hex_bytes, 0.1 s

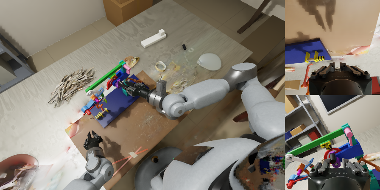R -97 672 390, -78 31 54, 63 47 63, 34. L -290 849 177, -40 64 66, -85 0 -52, 15. Camera 960, 0 90 44, 100 0 0

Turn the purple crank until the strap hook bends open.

80380378A800800800A97800800800800800800DB2
